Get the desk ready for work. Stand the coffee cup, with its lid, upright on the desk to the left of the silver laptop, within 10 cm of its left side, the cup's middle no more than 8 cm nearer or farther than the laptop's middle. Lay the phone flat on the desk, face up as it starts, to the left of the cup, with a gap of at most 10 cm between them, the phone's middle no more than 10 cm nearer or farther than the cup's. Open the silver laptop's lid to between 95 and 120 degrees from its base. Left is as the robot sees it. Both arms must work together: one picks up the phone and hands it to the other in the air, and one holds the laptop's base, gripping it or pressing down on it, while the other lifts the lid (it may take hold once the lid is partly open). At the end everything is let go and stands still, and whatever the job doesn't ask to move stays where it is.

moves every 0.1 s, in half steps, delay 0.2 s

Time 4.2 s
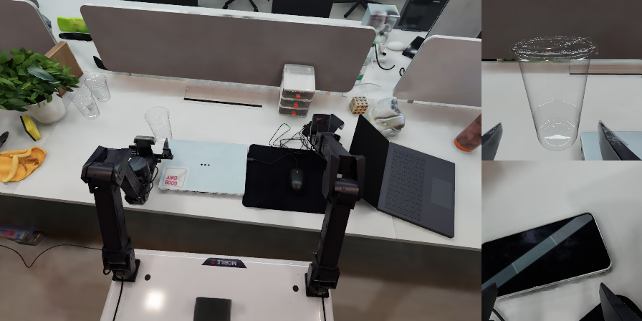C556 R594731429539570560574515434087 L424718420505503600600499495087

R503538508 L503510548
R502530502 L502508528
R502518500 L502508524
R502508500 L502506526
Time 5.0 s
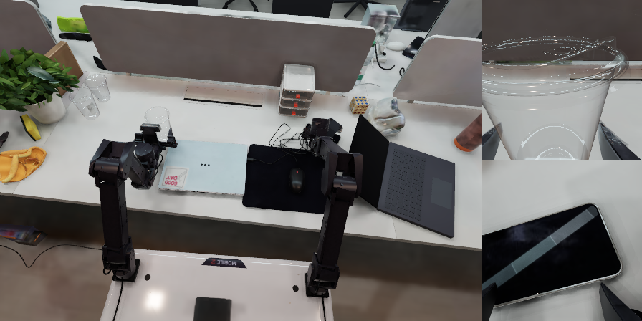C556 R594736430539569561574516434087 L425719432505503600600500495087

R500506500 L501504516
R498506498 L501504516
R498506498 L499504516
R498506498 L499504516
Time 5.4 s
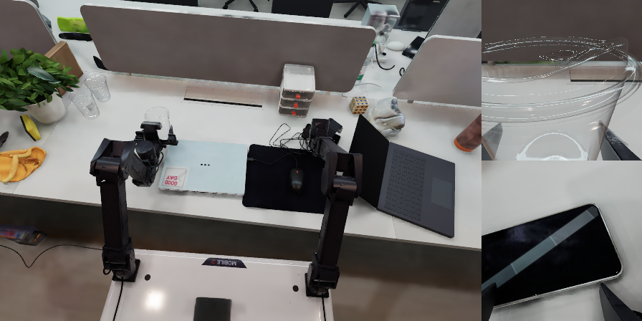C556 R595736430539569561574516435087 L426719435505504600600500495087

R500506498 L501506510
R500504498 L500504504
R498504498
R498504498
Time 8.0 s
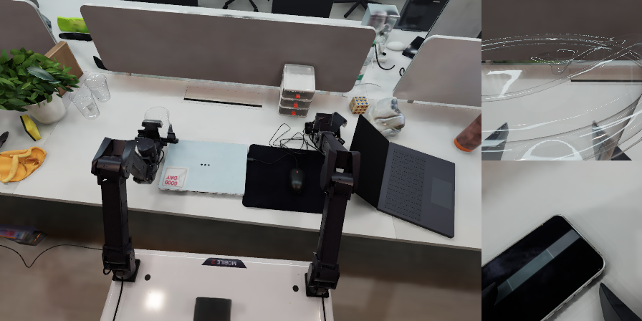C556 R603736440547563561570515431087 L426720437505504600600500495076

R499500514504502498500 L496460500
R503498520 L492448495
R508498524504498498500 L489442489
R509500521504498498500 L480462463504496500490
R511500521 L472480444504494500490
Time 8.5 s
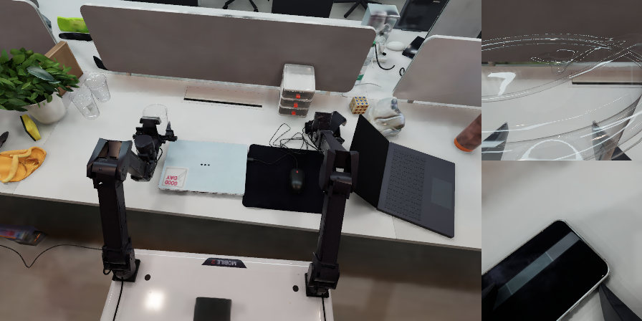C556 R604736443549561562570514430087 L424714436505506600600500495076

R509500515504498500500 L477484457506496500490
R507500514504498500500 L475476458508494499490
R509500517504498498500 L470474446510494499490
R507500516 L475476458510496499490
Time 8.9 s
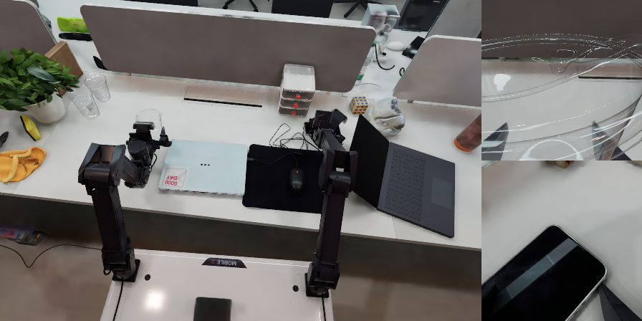C556 R606736446550560563570515430087 L420715427502509600600500498076

R507500518 L478484463510496499490
R507500520504498498500 L483488461508496499490
R505502514 L490488471508498499490
R505500514 L493494488508500499490
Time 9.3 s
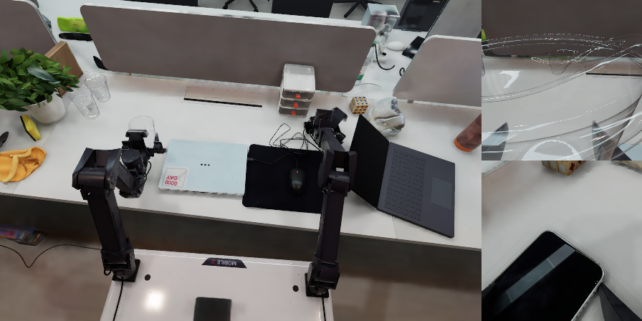C556 R607736449551558564570515430087 L415716418498509600600500502076

R505502514 L498502498508500499490
R505502514502498500500 L500512498506500500490
R503502510 L500506498506500500490
R501502512 L500496500508500499490
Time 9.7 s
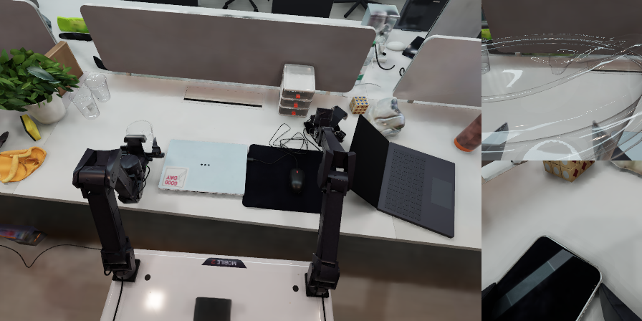C556 R608736452552556565570515431087 L414719416497508600600500503076

R501502514502498498500 L500494500508500499490
R501502516 L500496500506500500490
R501502512 L500494500
R498502504 L500500500
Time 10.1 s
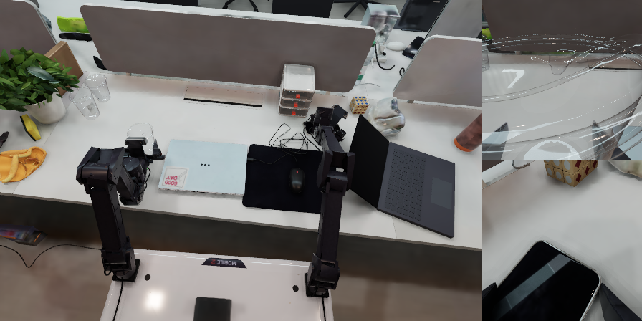C556 R609736454553555565571515431087 L414720416497506600600500503076

L500508502
L500506500
L500506498
L500506498
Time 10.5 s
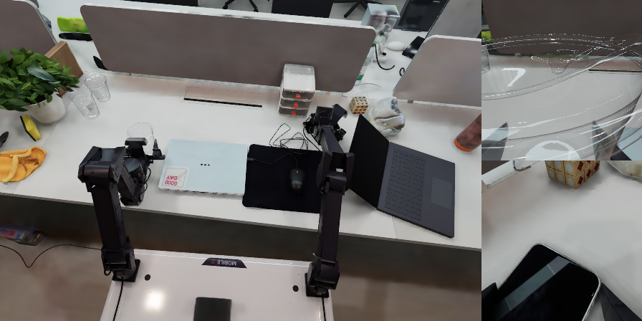C556 R609736455553555565571515431087 L414720416497503600600500503076

L500506498
L500506498
L500506498
L500506498
L500506498
L500506498
L500504500
L500504500
L500506500
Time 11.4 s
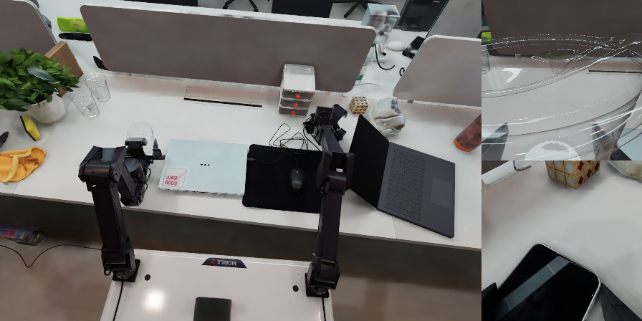C556 R609736455553555565571514431087 L414720416497503600600500503076

L500506500
L500504500
L500504500
L500504500
L500504500
L500504500
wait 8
R493500509502492502500 L500504500500500500514
R489500515502486500500 L500502500500500500512
R483500521504482500500 L500496500502500500508
R482498525504482500500 L500472504510500501500
R482498525504482500500 L502464474506502502500
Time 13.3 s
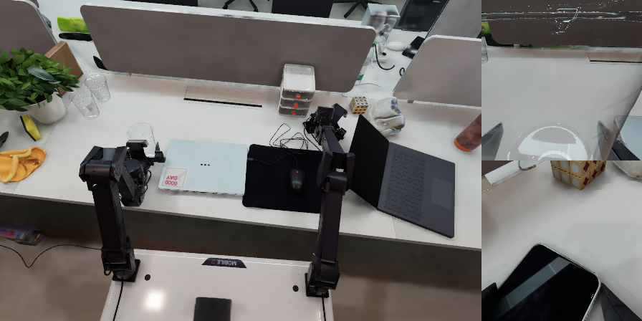C556 R609736456550554567574514434087 L414724416497509600600500503086

R479500523502482500500 L502460446500504500500
R481500519502486500500 L503474454
R479500519502486500500 L505484452492506501500
R477500520502484502500 L506484439488508501500
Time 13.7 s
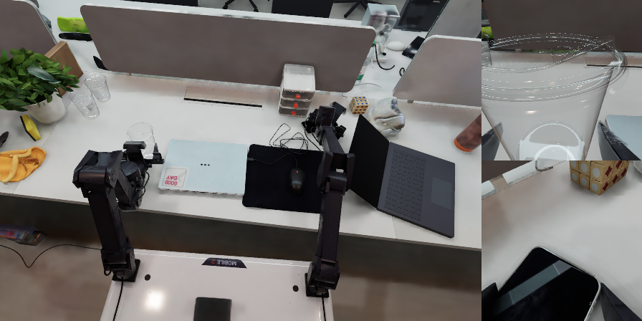C556 R607736459544553572579515441087 L414718409498507600600499502086

R479500515502486502500 L505484458492508501500
R477500518502484502500 L516488467490516503500
R475500520502482500500 L526484462486524505500
R471500522502480500500 L538476463484532507500
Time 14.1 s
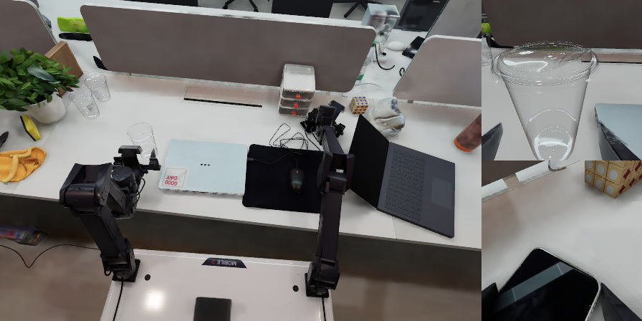C556 R606736462539552576583515447087 L415715400503514599600499497086

R469500522502480500500 L544482467480536507500
R469500520502480502500 L546486469478540507500
R469500518502480502500 L544486469480540507500
R478486503500486498500 L546484467480540507500
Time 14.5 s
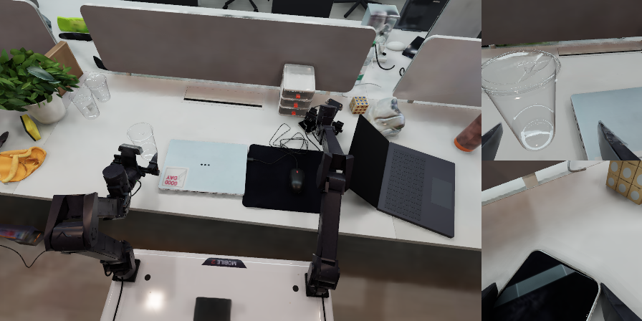C556 R603736465532551580588515455087 L422708393523522595597502476086

R487472491496492496500 L546482467480540505500
R482472475490504497500 L546480467482540505500
R480470465488512493500 L546480465482540505500
R476470464487522491500 L544476465482542507500
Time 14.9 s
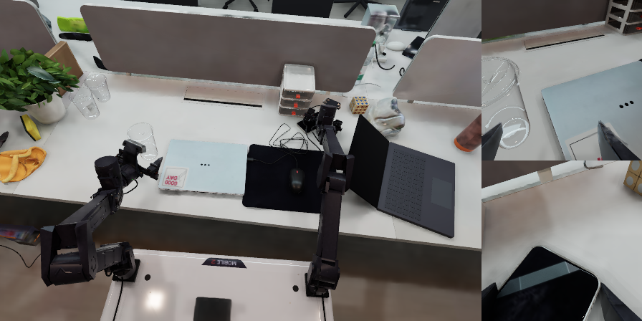C556 R600736464527554580591514460087 L428704389541532585590502456086

R476468466487524491500 L542476465484540507500
R488468477493520492500 L530486474488528503500
R489470485496520494500 L515498485494514500500
R487472489496522494500 L508500493498506500500
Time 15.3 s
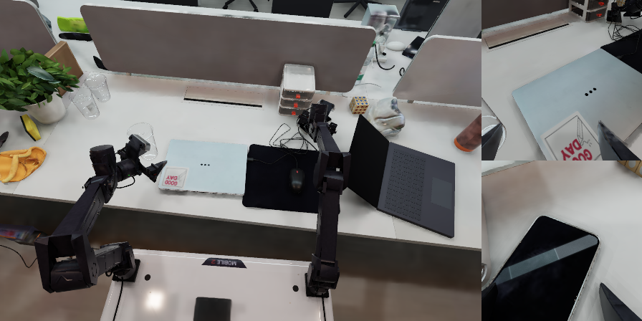C556 R593736457535562570587506451087 L436699383558543569577499436086

R487472489498522494500 L506496498
R492474495502516494500 L504494500
R498474500504514494500 L504494500
R500474502502514494500 L504496498
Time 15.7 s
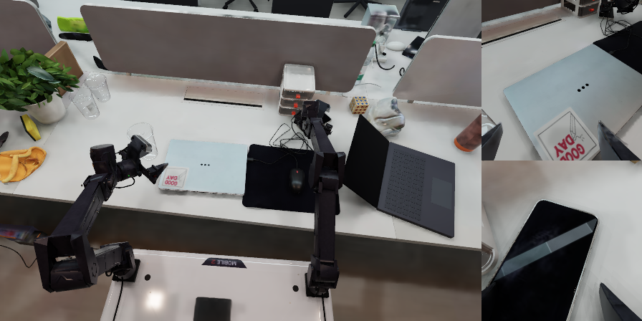C556 R590736454541566563583502444087 L436700382559544568576498435086

R498474498502516494500
R494474496502516494500
R492474499502516494500
R494476500502514494500
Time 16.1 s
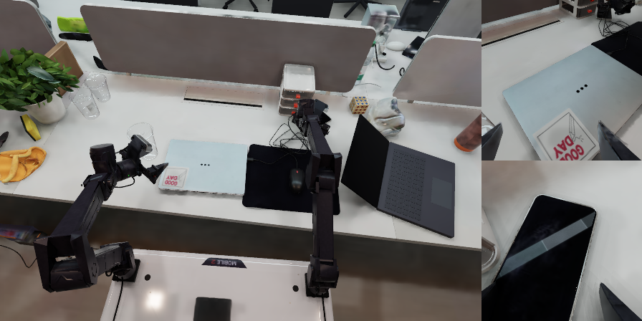C556 R588736453546568558578500438087 L437699382560543567575498434086

R500476500504510494500
R504476500504506494500
R506476502506504494500
R508476503506504494500
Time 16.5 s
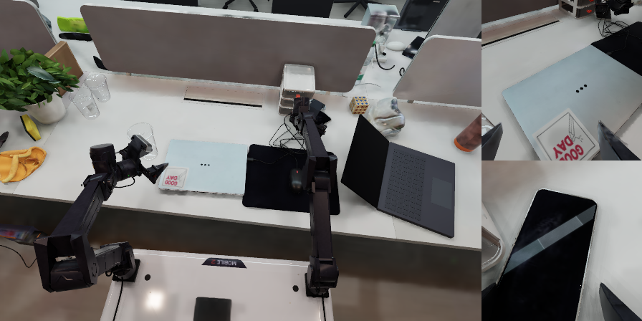C556 R586736453548569555576499435087 L437699382560543567575498434086

R506476504506504494500
R508476501504504494500
R506478504504504494500
R504482506506502496500
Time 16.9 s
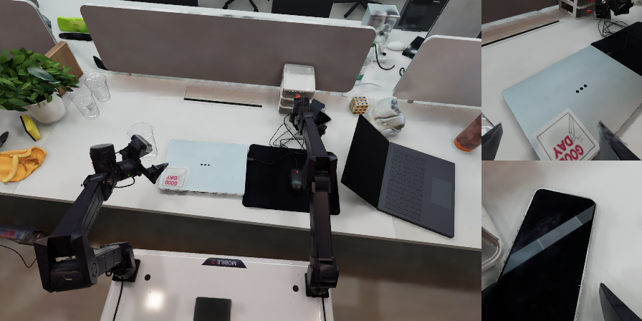C556 R586735453549568554575498434087 L437699382560543567575498434086

R502492502
R500494502
R500482504
R500486504
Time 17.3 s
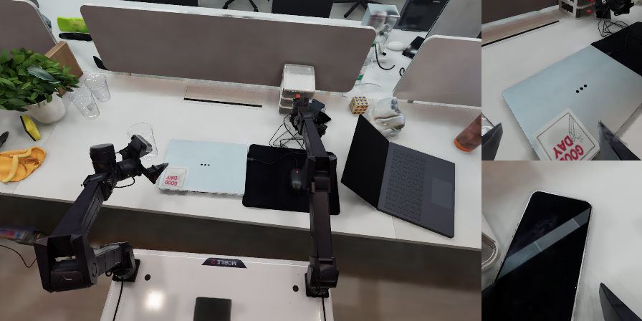C556 R587735453551567554575498433087 L437699382560543567575498434086

R500490504
R500494502
hold
hold
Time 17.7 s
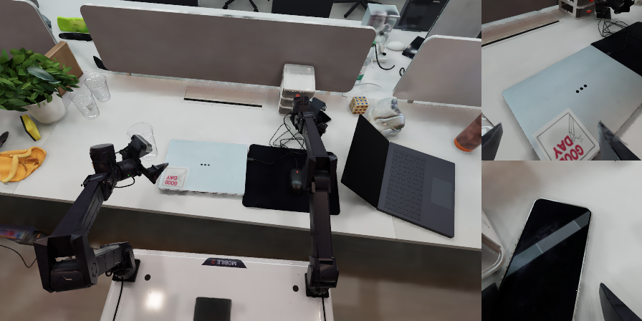C556 R587733453551566555574499433087 L437699382560543567575498434086

hold
R498500502498486498500
R496498504496472498500
R493494511498462498500
R499492512500460498500
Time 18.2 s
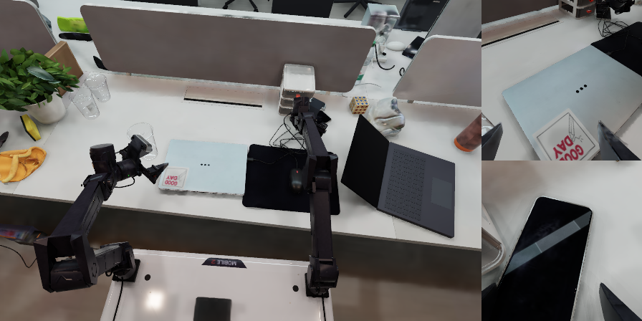C556 R586733453547567558580496439087 L437699382560543567575498434086

R495494512498458498500
R491496511498456498500
R487498509498456498500
R487498511498458496500
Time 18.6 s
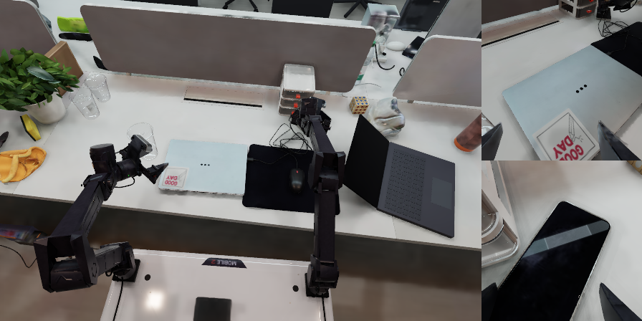C556 R586732454532567567592495461087 L437699382560543567575498434086

R485500509498458496500
R482502507498458496500
R478502507498458496500
R478502507500456494500
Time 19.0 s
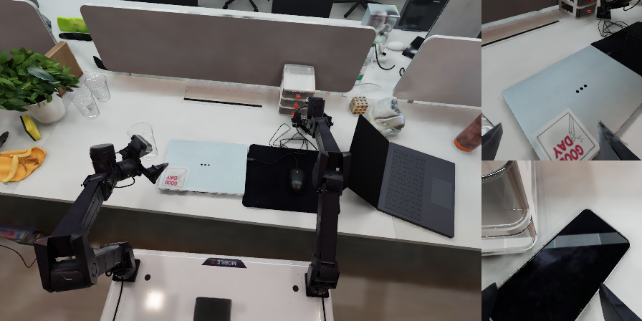C556 R584732455517568571599492485087 L437699382560543567575498434086

R476502508500456494500
R477502510500458494500
R476508508498458494500
R476522502494456494500
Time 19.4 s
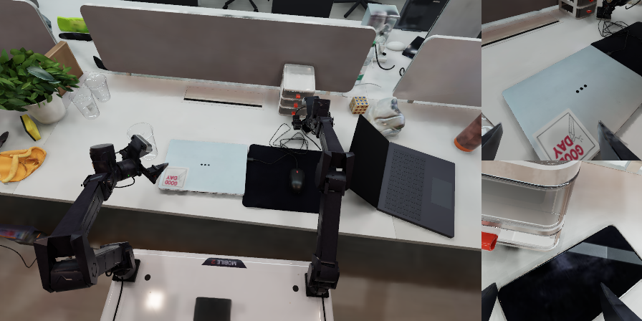C556 R582730457503567574599488507087 L437699382560543567575498434086

R484534497492472499500
R490538497494486502500
R494538500496494502500
R492536503498496504500
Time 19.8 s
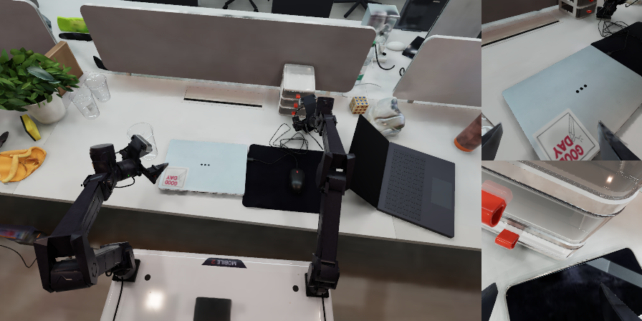C556 R580732458491568572595484527087 L437699382560543567575498434086

R494528500
R494520500
R502516498496500502500
R510514495494504502500
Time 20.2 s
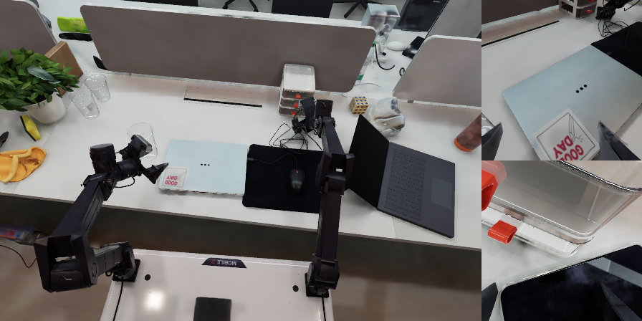C556 R580735458491569572595484527087 L437699382560543567575498434086

R517516487490516503500
R525516478486526501500
R528516472484530501500
R528506470486530501500
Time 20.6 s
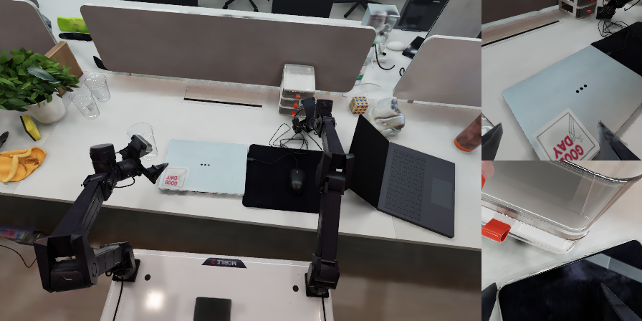C556 R582736456497572570597485520087 L437699382560543567575498434086

R530506468488534503500
R530506466492536503500
R530506466494534502500
R530502468496534502500
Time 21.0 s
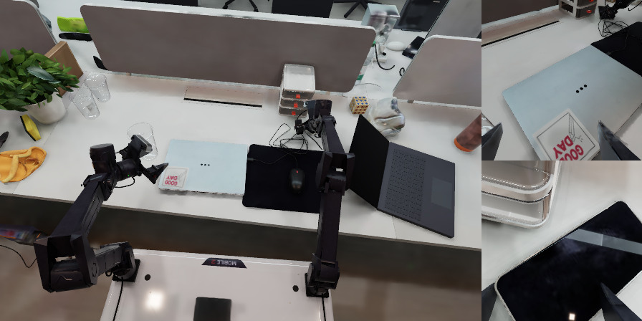C556 R587736451511576564599484501087 L437699382560543567575498434086

R519488483504536506500
R508474497513538509500
R505474508519540509500
R505482510521540509500
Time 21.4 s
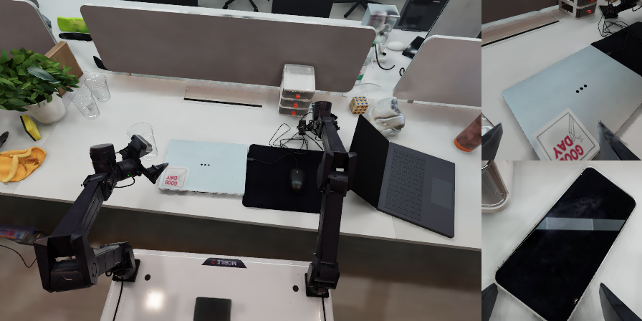C556 R592734447525576561597485479087 L437699382560543567575498434086

R511496507520540507500
R514500507520540507500
R517502509520540507500
R515506509520540507500
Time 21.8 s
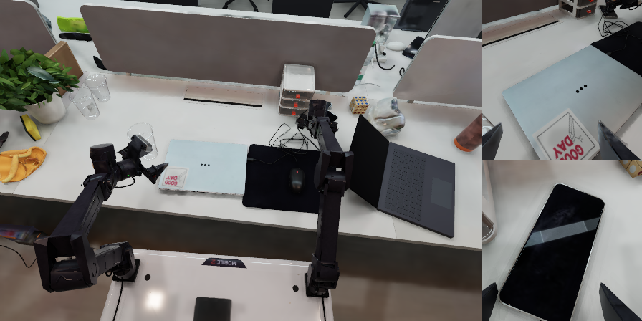C556 R593730448539568562588492454087 L437699382560543567575498434086

R508514505512526503500
R502514502504512502500
R502510502
R502512502
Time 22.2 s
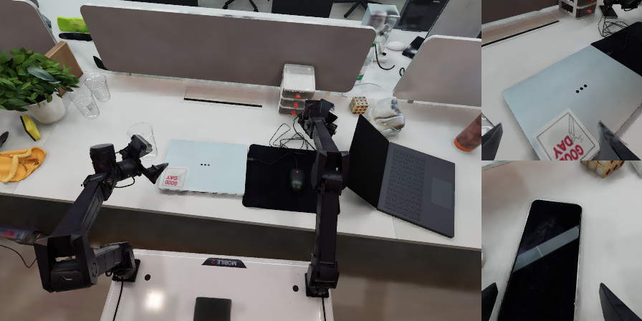C556 R594730450548563561579498439087 L437699382560543567575498434086

R502514500
R502516498
R500512498
R500506500
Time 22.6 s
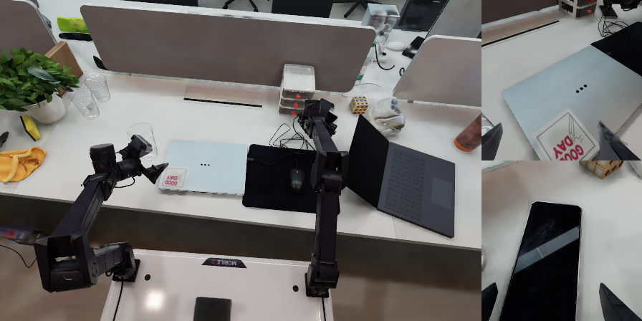C556 R594730450549563561579498439087 L437699382560543567575498434086

R500506500
hold
hold
hold
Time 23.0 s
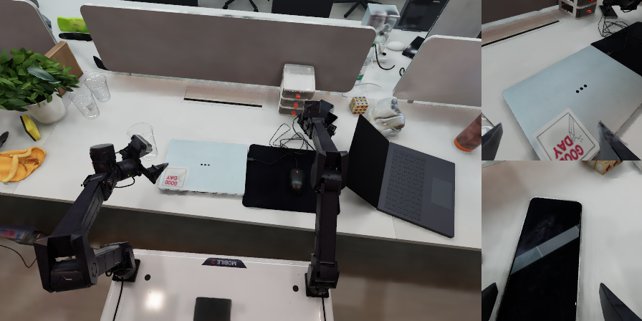C556 R594731450549563560579498439087 L437699382560543567575498434086

R499506512500512500500
R495514522500526500500
R497522510498522500500
R498526494494510500500
R504514498
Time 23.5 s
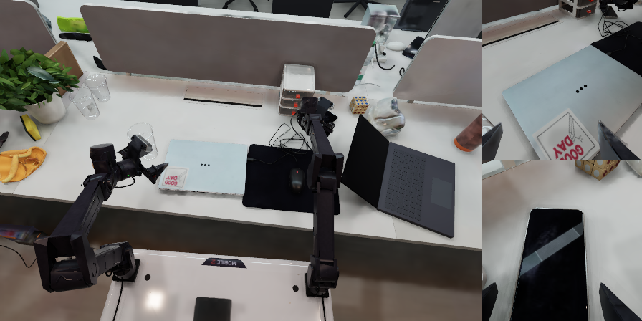C556 R593733453554563556572498431087 L437699382560543567575498434086

R510508501
R508512499
R506514502
R504514504
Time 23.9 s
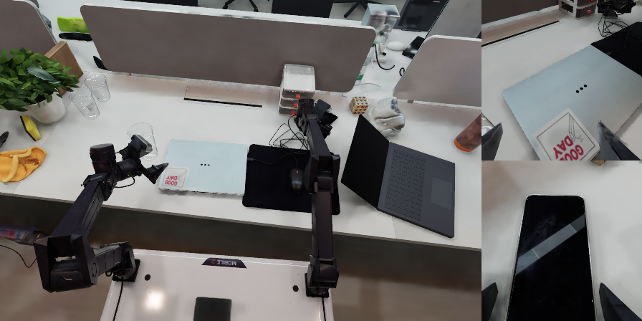C556 R594735453555564554572498430087 L437699382560543567575498434086

R504516504
R504508502
R504502500
R504502500500500500493
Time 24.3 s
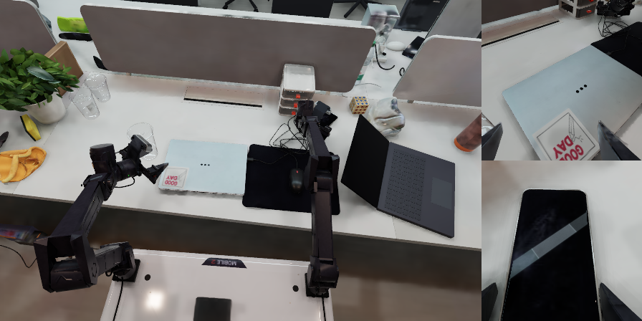C556 R594738454555563554571498430087 L437699382560543567575498434086

R504502498500500500493
R502502498500500500486
R502502498498500500486
R502502496498498500486
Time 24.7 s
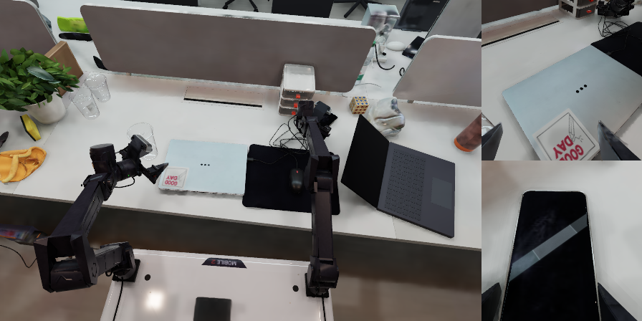C556 R594738454555563555571499430078 L437699382560543567575498434086

R502502498498500500493
R500502498498500500493
R500488496498500500493
R500472496
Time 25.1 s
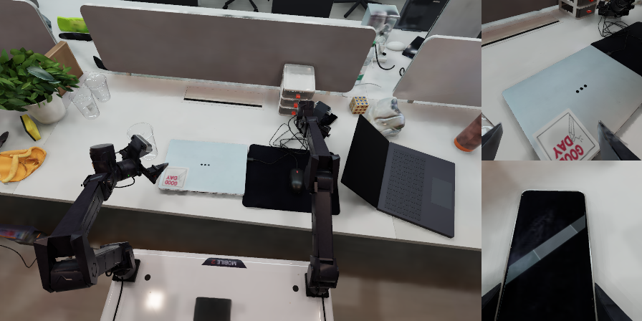C556 R594738454555563555571499430076 L437699382560543567575498434086

R497454488500496500490
R493436484502492500490
R489412481508486499490
R486396477512482497490
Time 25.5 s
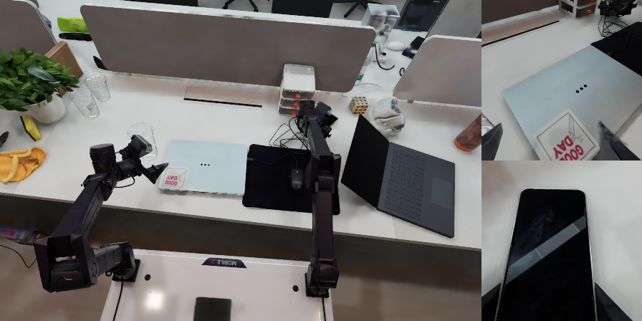C556 R594736450553567552573495432076 L437699382560543567575498434086

R492416495516488497490
R499446512516496497490
R499474512510498499490
R501480508508500499490
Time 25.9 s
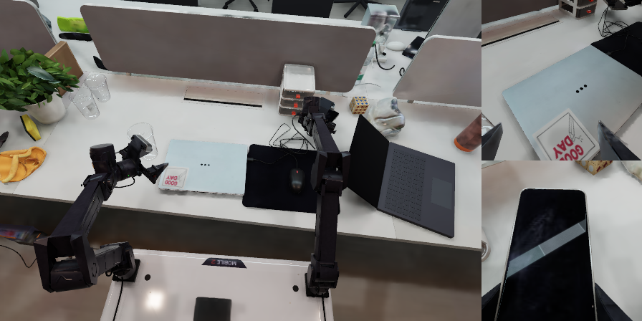C556 R592725446549566558578497438075 L437699382560543567575498434086

R501478510508500499490
R501474512510502499490
R501476510510502499490
R501480508508500499490
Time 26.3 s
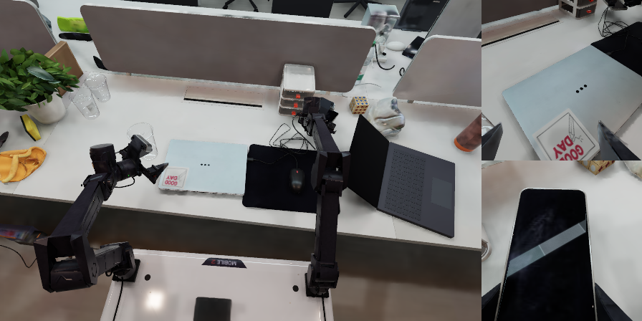C556 R592725446548566558579497438075 L437699382560543567575498434086

R502486504
R500492502
hold
hold
